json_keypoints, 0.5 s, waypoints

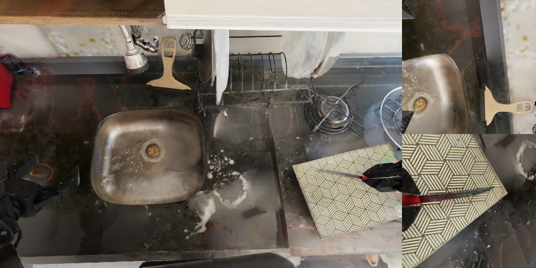R 315 -447 139, 16 40 -90, 93 -37 0, 13. L 367 330 163, 76 -24 -60, -28 -96 4, 103. Camera 144 8 845, 39 -3 -92, -2 -100 2
{"right": {"points": [296.1, -493.9, 247.1, 299.7, -440.4, 138.5, 330.4, -452.7, 138.5]}, "left": {"points": [276.2, 359.4, 235.0, 350.1, 271.2, 164.8, 384.4, 389.2, 160.3]}}

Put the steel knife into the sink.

{"right": {"points": [326.6, -302.0, 245.9, 334.9, -250.5, 137.4, 353.6, -257.7, 137.3]}}
